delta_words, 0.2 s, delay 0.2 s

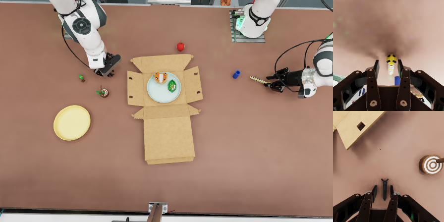R -321 915 535, 1 100 1, -63 1 -78, 37. L 551 908 473, -54 79 30, -44 5 -90, 42. Camera 927, 0 95 32, 100 0 0

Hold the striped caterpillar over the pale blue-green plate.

R right 0 close 1 L left 6 down 4 near 2 tipnear 2 tipleft 1 open 1
